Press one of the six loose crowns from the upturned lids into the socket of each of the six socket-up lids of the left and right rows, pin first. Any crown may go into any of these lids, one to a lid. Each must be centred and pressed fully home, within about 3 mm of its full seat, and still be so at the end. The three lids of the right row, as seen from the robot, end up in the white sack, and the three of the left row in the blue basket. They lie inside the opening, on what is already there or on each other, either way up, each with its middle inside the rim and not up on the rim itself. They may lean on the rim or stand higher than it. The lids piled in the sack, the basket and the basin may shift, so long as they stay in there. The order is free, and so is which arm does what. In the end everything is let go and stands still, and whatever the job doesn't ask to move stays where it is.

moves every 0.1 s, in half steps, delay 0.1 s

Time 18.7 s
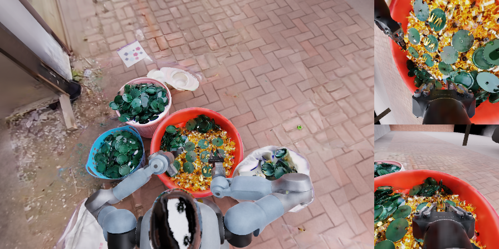C566 R537818349500554584600497502020e619739276 L492817348536578550421555472030e390778264

L577528545513548543500
L563534538511542539500
Re501508490 L552532532510538533500
Re501508488 L532532526507522522500e532476552
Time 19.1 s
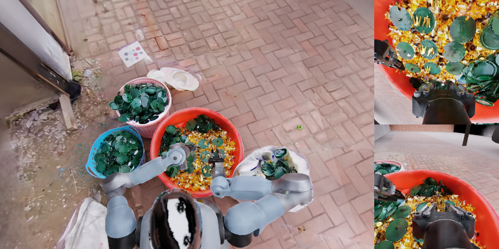C566 R538817350500554584600497502020e619739276 L507823355530584546405530506030e404777283

R502504496 L521528519503508510500e518482533
R500502498 L505518512
L500506506
hold
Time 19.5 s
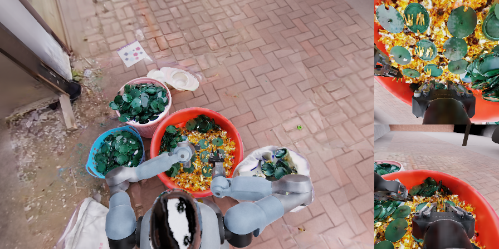C566 R538818349500554584600497502020e619740275 L511827358527585546404523513030e408774290

hold
hold
hold
hold
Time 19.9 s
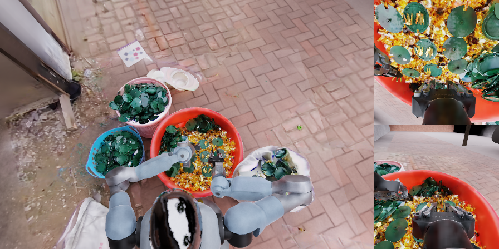C566 R538817349500554584600497502020e619740275 L510827358527585546404523513030e408774290

hold
R502502506
R505504512
R512510535
R518514555
R523516569
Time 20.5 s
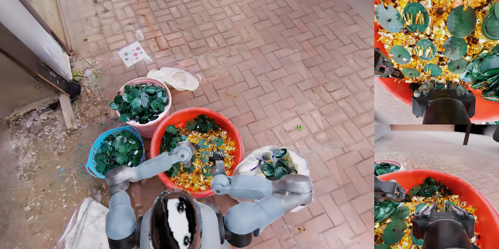C566 R539819354500555584600497502020e619740275 L510827358527585546404523513030e408774290

R523522569
R523524569e494514502
R525526566e492518503
R521530547
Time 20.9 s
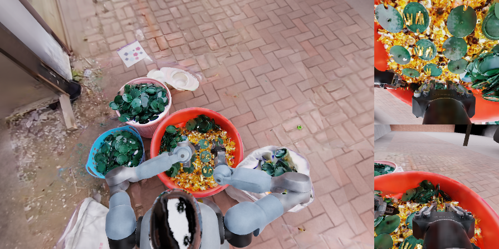C566 R543824367499554584600497503020e618741276 L510827358527585546404523513030e408774290

R518530531
R509532507
R506532496
R501532486
